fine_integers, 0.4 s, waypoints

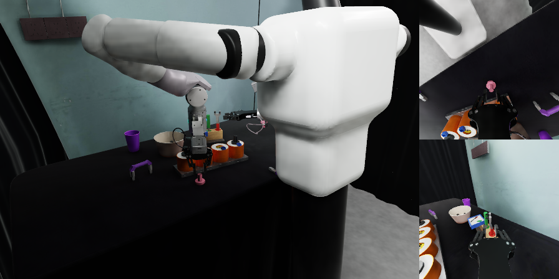R 603 -154 121, 68 72 -14, 73 -68 1, 26. L 328 136 57, 0 -2 -100, 41 91 -1, 29. Camera -438 532 525, 80 -46 -39, -50 -87 -1
60262,-15384,12068,-18742,-8228,-16344,2588,32771,13565,5680,6589,30663,-251,2929

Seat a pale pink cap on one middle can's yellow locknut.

60261,-15380,12065,-18744,-8237,-16340,2728,32757,13508,2744,6598,30674,-105,3042
